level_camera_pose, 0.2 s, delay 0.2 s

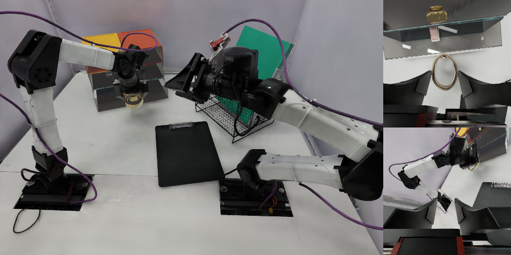R -45 339 568, -79 11 60, 47 74 48, 50. L -247 544 846, -15 72 67, 97 -1 23, 73. Camera 637, 0 65 76, 100 0 0
R489585392421511560547574548050 L438636461485572567597499523073

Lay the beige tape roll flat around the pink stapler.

R489585392421511560547574548049 L432632465476571567594499534032
